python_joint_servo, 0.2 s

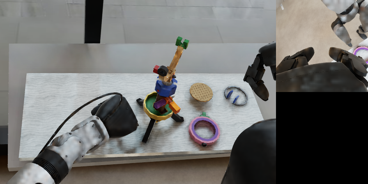R joints -89 -71 69 23 27 -15 73, 258 -177 266, -70 -3 -71, 45 76 -47, 31, tips -21 79 124, -19 117 116, -53 60 56. L joints -25 59 -44 -9 63 -10 6, 310 131 72, 45 14 -88, 33 -94 2, 11, tips 1 73 125, 0 91 128, 42 40 58. Camera -135 202 780, 61 -16 -78, -8 -99 14
right.servo_j([-1.552, -1.240, 1.208, 0.397, 0.476, -0.263, 1.277])
right.gripper.move(0.031)
right.move_thumb(-0.021, 0.079, 0.124)
right.move_index(-0.019, 0.117, 0.116)
right.move_middle(-0.053, 0.060, 0.056)
left.servo_j([-0.428, 1.026, -0.773, -0.155, 1.103, -0.181, 0.098])
left.gripper.move(0.011)
left.move_thumb(0.001, 0.073, 0.125)
left.move_index(0.000, 0.091, 0.128)
left.move_middle(0.042, 0.040, 0.058)

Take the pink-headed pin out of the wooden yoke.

right.servo_j([-1.553, -1.241, 1.209, 0.397, 0.476, -0.263, 1.276])
right.gripper.move(0.028)
right.move_thumb(-0.021, 0.078, 0.124)
left.servo_j([-0.433, 1.019, -0.778, -0.150, 1.112, -0.180, 0.093])
left.gripper.move(0.034)
left.move_thumb(0.002, 0.069, 0.127)
left.move_index(0.001, 0.095, 0.130)
